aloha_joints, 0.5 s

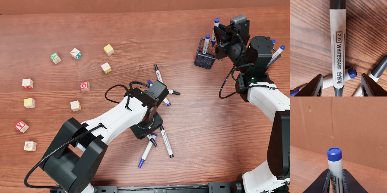R joints -1 101 53 37 -24 -4, 504 -201 221, 91 37 -17, 38 -93 -1, 13. L joints -39 104 63 -51 8 -71, 215 42 46, -12 -9 -99, 52 -85 1, 41. Camera 29 32 896, 35 2 -94, -3 -100 -3
[-0.686, 1.817, 1.094, -0.890, 0.142, -1.237, 0.40, -0.022, 1.758, 0.927, 0.646, -0.424, -0.067, 0.13]

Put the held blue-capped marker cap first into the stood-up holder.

[-0.700, 1.860, 1.040, -0.805, 0.123, -1.255, 0.41, -0.002, 2.003, 0.826, 0.978, -0.405, -0.008, 0.09]
